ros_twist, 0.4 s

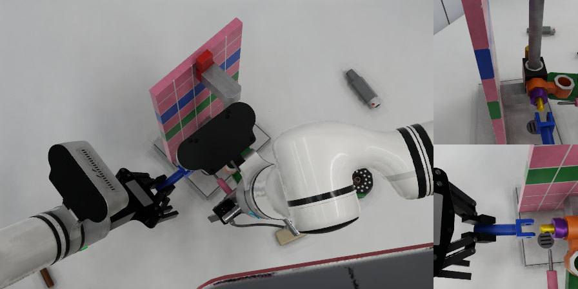R 289 -2 104, 25 14 -96, 51 -86 1, 9. L 321 99 107, 40 -60 -69, -85 -53 -3, 12. Camera 100 55 831, 35 -6 -93, -16 -99 0

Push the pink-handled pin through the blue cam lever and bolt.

right_twist: {linear: {x: 0.011, y: 0.007, z: -0.001}, angular: {x: 0.00, y: 0.00, z: 0.00}}
right_gripper: {position: 0.000}
left_twist: {linear: {x: 0.000, y: 0.000, z: 0.000}, angular: {x: 0.00, y: 0.00, z: 0.00}}
left_gripper: {position: 0.000}
